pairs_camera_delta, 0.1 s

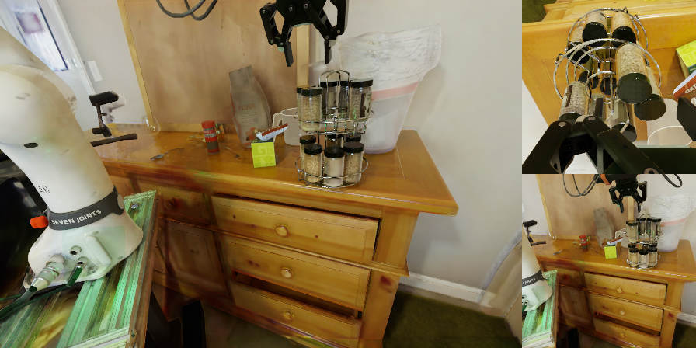R 89 -215 416, 27 65 71, -87 -15 47, 70. Camera 300, -10 -88 -46

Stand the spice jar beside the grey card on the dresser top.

position x=+2 y=+8 z=+9 rotation rx=+0.0 ry=-0.1 rz=+0.1 grip=+1
